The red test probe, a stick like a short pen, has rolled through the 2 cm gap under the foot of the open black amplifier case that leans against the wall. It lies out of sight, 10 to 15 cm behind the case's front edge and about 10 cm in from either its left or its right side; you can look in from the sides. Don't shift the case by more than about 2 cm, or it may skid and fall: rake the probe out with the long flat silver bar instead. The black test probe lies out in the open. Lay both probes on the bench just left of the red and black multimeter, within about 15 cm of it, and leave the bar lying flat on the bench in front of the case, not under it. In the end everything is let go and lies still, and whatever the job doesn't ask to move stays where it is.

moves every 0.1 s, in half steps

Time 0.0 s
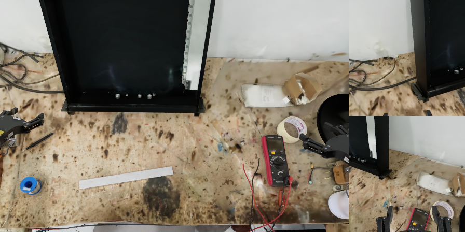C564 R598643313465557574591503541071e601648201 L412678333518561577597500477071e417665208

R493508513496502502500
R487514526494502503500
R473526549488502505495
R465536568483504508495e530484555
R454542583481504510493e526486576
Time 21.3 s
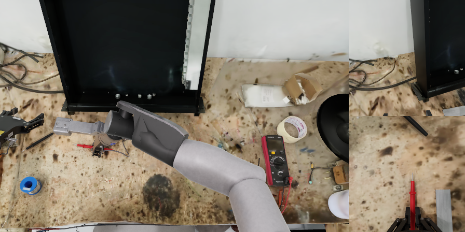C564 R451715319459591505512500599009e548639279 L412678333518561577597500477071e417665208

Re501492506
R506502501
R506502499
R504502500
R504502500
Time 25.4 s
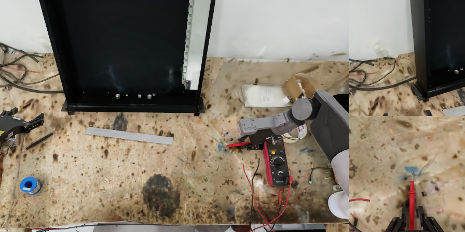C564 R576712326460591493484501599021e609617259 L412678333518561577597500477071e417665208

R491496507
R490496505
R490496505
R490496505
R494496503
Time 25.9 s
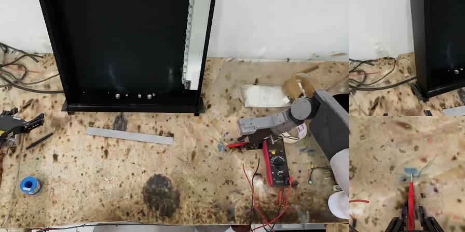C564 R576712326460591493484500599022e609617259 L412678333518561577597500477071e417665208

R496496502
hold
hold
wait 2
R500482500 L500512496498508500495
R500462500 L497522492498518502495
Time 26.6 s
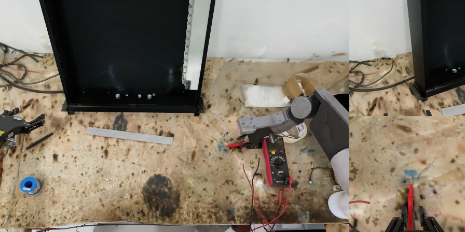C564 R575709326460591493483500599022e609616259 L413679333522561576596500472068e414664208

R513430505 L490548481494534505483
R523408510 L487566473492546505486
R555404522502502500511 L481580470489552507477
R580412532502502500511 L483584468489556507483
R594424536502504500516 L481578474491550507480
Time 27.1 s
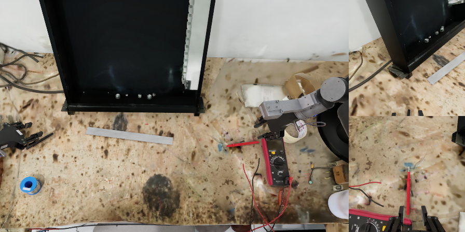C564 R585689329457590492483500599033e611606259 L411696326551566556573501432038e398655209

R604428537503502494510 L482574480492542505488e446458546
R586442531503502492509 L489568489494522503493e465472532
R571454525501502492505e449432554 L487568495496506504500
R541478512499500492500 L500548498
R524496501499498490500 L502530500
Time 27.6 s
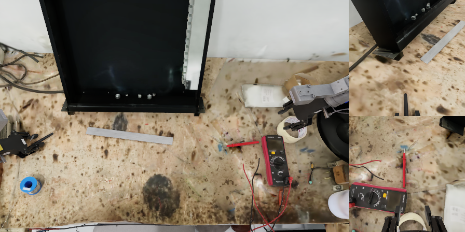C564 R600679335460591494484499599045e603590269 L409711324557569546563501422029e392651216

L500512502e490492503
L500504500e488490501
L496502498
hold
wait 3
L500502500500500500491
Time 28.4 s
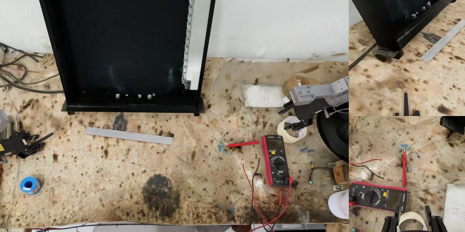C564 R600679335460592494484499599045e603590269 L409712324556569546563501422027e391650216

L500506502500500500491
L500508502500500498489
L500506500500500498493
L502506498500500500493e488488499
L502506500e486484499
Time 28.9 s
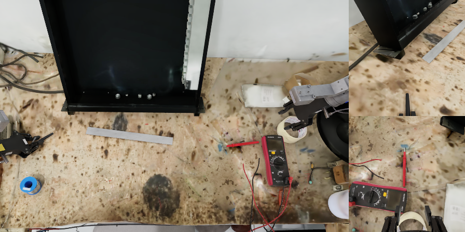C564 R600679335460592494484499599045e603590269 L409713325557568547563501422013e390649217

L499506494498500502486
L500504496498500500488
L502504496498500500492
L500504498498500500492
L500504498498500500492
L500504498
L500504498
L500504498
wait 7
L500486498
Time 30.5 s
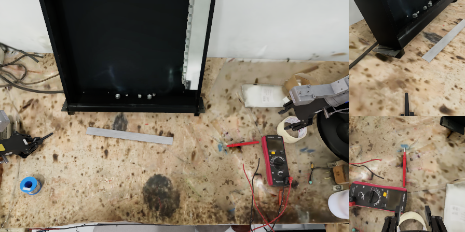C564 R600679335460592494484499599045e603590269 L409713324557569546563500422009e389648217

L502468498
L520444500502502500492
L539430504
L578450500504506500492
L610474498504510500492e505506491
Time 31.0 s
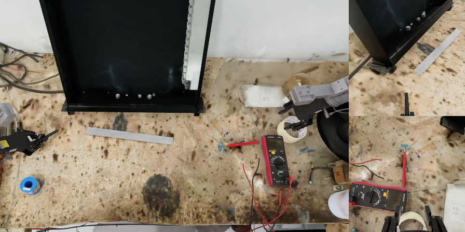C564 R600679335460592494484499599045e603590269 L420703324556570544562500421009e388646214

L632488494502510498492e514516499
L634488494502510498492
L634486496504510498492
L634486496504510498492
L634486496504510496492
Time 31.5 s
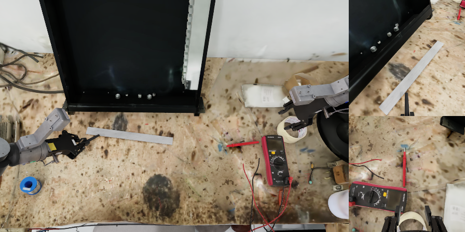C564 R600679335460592494484499599045e603590269 L452703321559570540556500417009e395653216

L635484498504510496492
L635484498502510498492
L637482498504510498492
L635482498504510496492
L634484496502510496492
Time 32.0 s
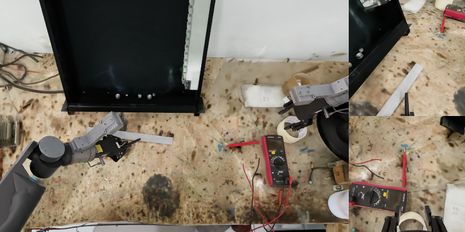C564 R600679335460592494484499599045e603590269 L485703320562570535549500413009e407661223

L633484498504508496492
L633484498502508496492
L632486496502510498492
L633484498502510498492
L632486496502508496492
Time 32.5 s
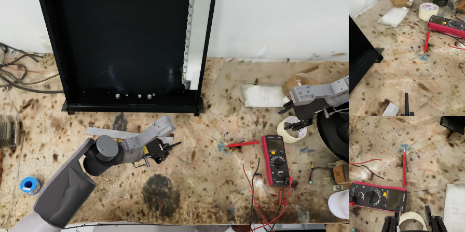C564 R600679335460592494484499599045e603590269 L517702318565569531543500410009e425666234

L630486496502508496492e590508535
L630488494500508498492
L632488496500508498492
L632488496502510498492
L630488496502508498492
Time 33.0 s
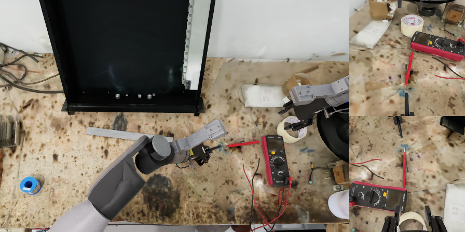C564 R600679335460592494484499599045e603590269 L550702317567570527537500407009e447665243

L626486497502508496492
L624486495500508496492e549450583
L588508499e512446593
L551532509507504505492e501444588
L519544510505504506492
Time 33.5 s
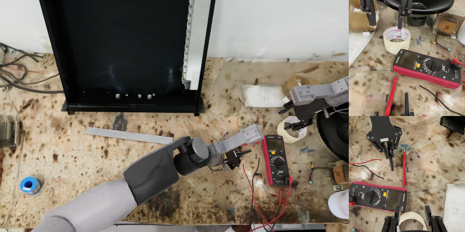C564 R600679335460592494484499599045e603590269 L572705315569569523533499405009e456655258

L503544510
L501530506
L500514502
L502502502
hold
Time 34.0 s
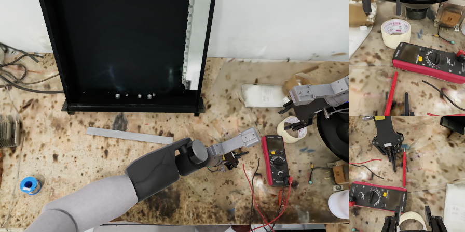C564 R600679335460592494484499599045e603590269 L573711316569569523532500405009e457653261

hold
hold
L500500502500500498514
L500500502500500498512
L500498500500500500509
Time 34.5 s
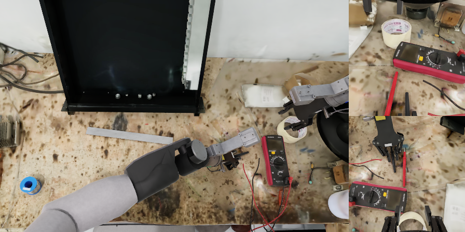C564 R600679335460592494484499599045e603590269 L572711316569569523532500405018e457653261

hold
hold
hold
L498480500
L496462498
L473434495502500498509
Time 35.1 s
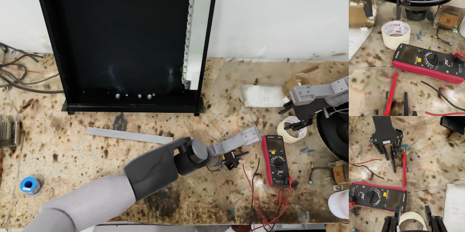C564 R600679335460592494484499599045e603590269 L571707315568569523531500405021e454653262

L450418487502500498509
L432420481502498498518
L425426476502500498514
L442446480502500498513e434498499
L459460488502500498507
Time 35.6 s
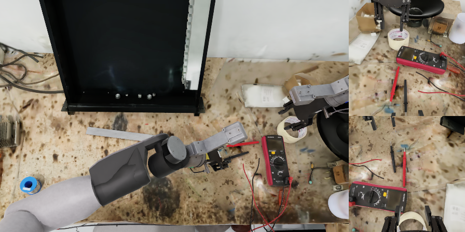C564 R600679335460592494484499599045e603590269 L555690310569569523532500405043e437655261

L479480494
L494490501
L502496502
L502496502
L502496502
L502496502
L502496502
hold
